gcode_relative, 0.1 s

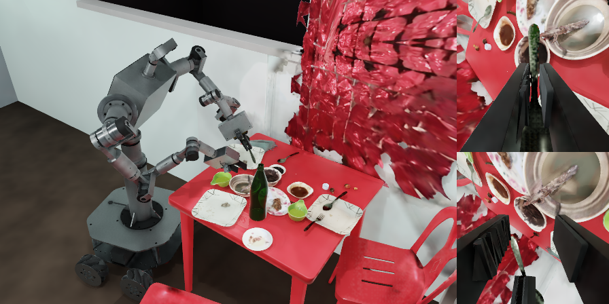R 438 -54 147, 56 49 -66, -80 14 -58, 44. L 441 61 192, 56 -4 -83, -79 -34 -51, 10. Camera 893 -1480 1259, -28 78 -56, 94 34 0

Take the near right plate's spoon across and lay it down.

T1 G91 G1 X-5.5 Y-20.0 Z-10.0 A0.8 B5.1 C-6.5 S44.4
T2 G91 G1 X23.3 Y15.1 Z-7.2 A-3.4 B1.1 C1.3 S0.0
